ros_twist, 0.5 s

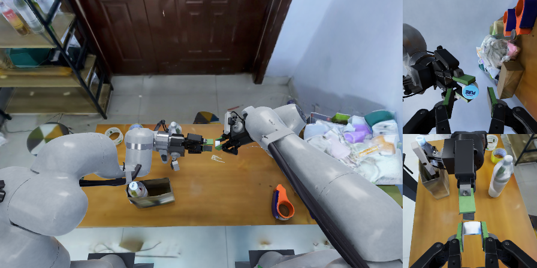R 462 -115 292, 6 69 -72, 100 -9 -1, 30. L 457 -81 284, -11 -99 0, 0 0 -100, 57. Camera 64 -24 1108, 48 -2 -88, -2 -100 2

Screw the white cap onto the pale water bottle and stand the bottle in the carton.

right_twist: {linear: {x: 0.000, y: 0.000, z: 0.000}, angular: {x: 0.00, y: 0.00, z: 0.00}}
right_gripper: {position: 0.019}
left_twist: {linear: {x: -0.003, y: -0.017, z: -0.001}, angular: {x: 0.00, y: 0.00, z: 0.01}}
left_gripper: {position: 0.056}
